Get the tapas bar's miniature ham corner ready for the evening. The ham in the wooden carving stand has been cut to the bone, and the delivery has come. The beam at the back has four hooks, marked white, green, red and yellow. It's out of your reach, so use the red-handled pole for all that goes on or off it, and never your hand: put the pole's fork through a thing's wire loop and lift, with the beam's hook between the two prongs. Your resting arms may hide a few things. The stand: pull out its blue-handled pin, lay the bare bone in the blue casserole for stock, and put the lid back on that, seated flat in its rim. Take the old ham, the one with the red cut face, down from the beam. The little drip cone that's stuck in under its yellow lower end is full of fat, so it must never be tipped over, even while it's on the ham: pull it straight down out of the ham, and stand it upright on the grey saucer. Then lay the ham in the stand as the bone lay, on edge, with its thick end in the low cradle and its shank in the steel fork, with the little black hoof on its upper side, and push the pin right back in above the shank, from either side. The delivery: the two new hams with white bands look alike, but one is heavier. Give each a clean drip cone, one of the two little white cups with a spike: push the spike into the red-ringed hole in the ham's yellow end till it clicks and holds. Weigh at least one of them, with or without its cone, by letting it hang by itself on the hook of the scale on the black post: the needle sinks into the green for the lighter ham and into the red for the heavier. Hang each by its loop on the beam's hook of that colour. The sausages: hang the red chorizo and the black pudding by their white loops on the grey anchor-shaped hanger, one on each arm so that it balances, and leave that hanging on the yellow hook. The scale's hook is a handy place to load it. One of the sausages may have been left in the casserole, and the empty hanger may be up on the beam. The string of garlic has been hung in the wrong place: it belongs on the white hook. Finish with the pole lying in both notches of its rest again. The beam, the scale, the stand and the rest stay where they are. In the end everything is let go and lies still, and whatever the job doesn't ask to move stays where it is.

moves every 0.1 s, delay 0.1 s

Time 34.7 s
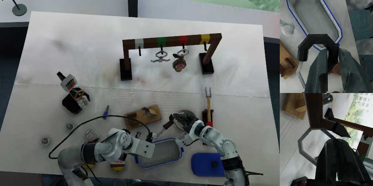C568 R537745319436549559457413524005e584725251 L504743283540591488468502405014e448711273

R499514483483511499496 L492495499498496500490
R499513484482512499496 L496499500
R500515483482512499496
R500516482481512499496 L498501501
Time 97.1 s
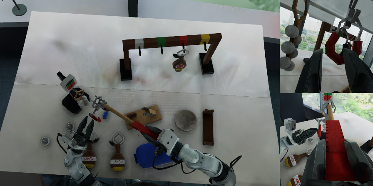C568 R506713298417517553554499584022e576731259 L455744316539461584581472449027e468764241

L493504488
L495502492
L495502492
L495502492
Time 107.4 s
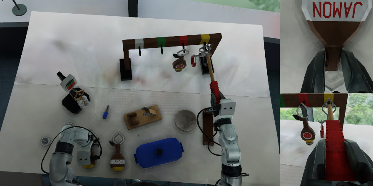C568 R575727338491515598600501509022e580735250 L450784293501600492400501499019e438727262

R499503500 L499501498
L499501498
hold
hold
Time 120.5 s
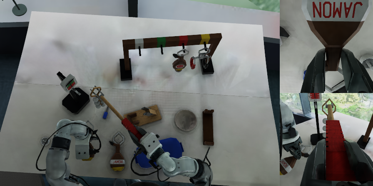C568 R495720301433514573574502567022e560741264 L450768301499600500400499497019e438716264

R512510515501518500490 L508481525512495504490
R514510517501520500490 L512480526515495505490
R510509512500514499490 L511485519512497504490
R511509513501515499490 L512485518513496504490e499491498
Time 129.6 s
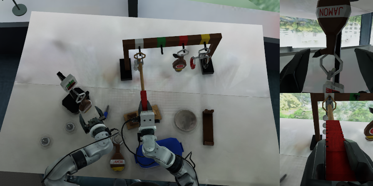C568 R507735331491510599600501509022e548747262 L451749326453536581413500450061e436720261

R501503495
R501504492
R501504490
R502503486
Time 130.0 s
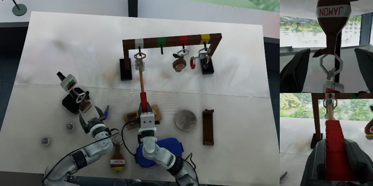C568 R507736330490510599599502510022e548749261 L451749326453536581413500450061e436720261

R502502483
R506501477
R510501473
R523499480
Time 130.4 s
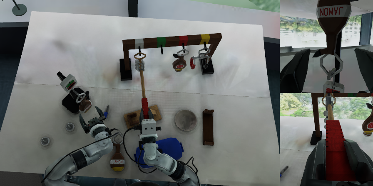C568 R509737323491510599600501509022e551751258 L451749326453536581413500450061e436720261

R530497488498498500490
R535496496
R535495497498499501490
R537495497498499500490
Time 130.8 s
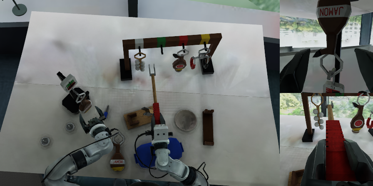C568 R521737319492511599600500508022e560751253 L451749326453536581413500450061e436720261

R539494497
R525495497
R525495498498499501490
R531495498
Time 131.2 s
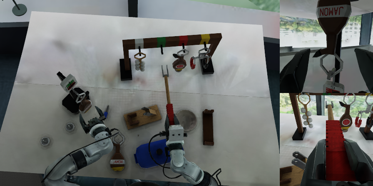C568 R532736318491513599600500509022e570748247 L451749326453536581413500450061e436720261

R542496498497500500490
R526495499
R525492499
R528494499
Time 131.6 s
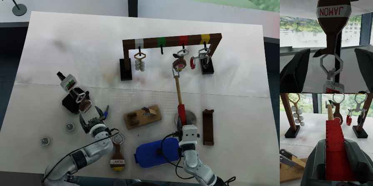C568 R543735317491515598600500509022e577745241 L451749326453536581413500450061e436720261

R534496499498501500490
R523495501
R513496507
R508498512
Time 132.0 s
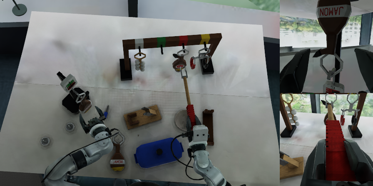C568 R552733317491516598600500510022e581742237 L451749326453536581413500450061e436720261

R508499515
R506501511
R505502509
R503501508
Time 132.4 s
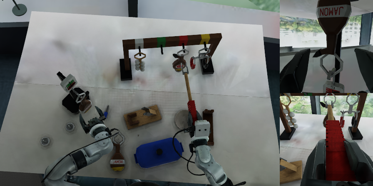C568 R553733321490516598600501510022e581741239 L451749326453536581413500450061e436720261

R503500508
R503501508
R503501509
R503501507
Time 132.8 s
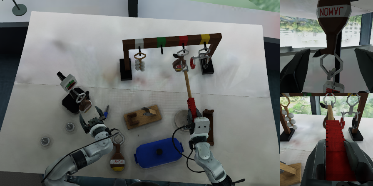C568 R553733324490516598600501510022e580741241 L451749326453536581413500450061e436720261

R504501504
R503501501
R503500501
R503499501
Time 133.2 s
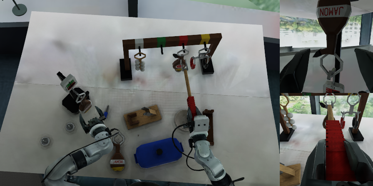C568 R553733325490517598600501510022e580741243 L451749326453536581413500450061e436720261

R503499501
R503499500
R502499500
R502499500
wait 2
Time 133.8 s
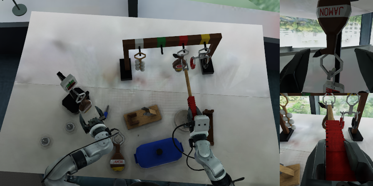C568 R553733325491517598600501509022e580741243 L451749326453536581413500450061e436720261

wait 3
R498501506
R497500511
R496501514
R496503513
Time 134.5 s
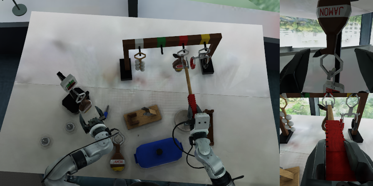C568 R553732328491517598600501509022e579740245 L451749326453536581413500450061e436720261

R497502513
R496500512
R497498512
R497497511
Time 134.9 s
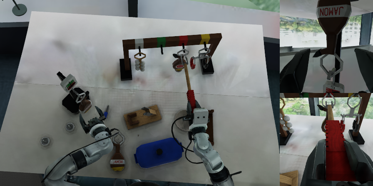C568 R553733332491517598600501509022e578740248 L451749326453536581413500450061e436720261

R497496510
R497496509
R497495506
R497495503
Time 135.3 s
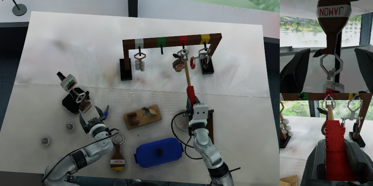C568 R553731335491517598600501509022e577739251 L451749326453536581413500450061e436720261

R497494500
R497493500
R498491500
R498489500
